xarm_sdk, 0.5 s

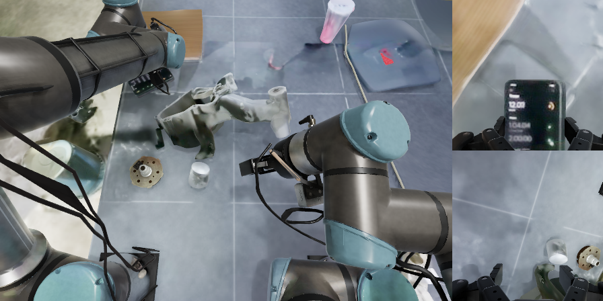R 260 -69 198, 16 35 -92, -26 92 30, 76. L 636 261 48, 1 0 -100, -83 -56 0, 78. Camera 73 2 748, 39 1 -92, 1 -100 -1
right.set_servo_cartesian([260.5, -68.6, 197.9, 161.8, 13.9, -168.4])
right.set_gripper_position(737)
left.set_servo_cartesian([635.8, 261.2, 47.5, -179.9, -0.3, -56.1])
left.set_gripper_position(758)

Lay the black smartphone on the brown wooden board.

right.set_servo_cartesian([260.5, -68.6, 198.0, 161.8, 13.9, -168.4])
right.set_gripper_position(738)
left.set_servo_cartesian([790.2, 277.5, 51.7, -180.0, -0.2, -56.2])
left.set_gripper_position(365)
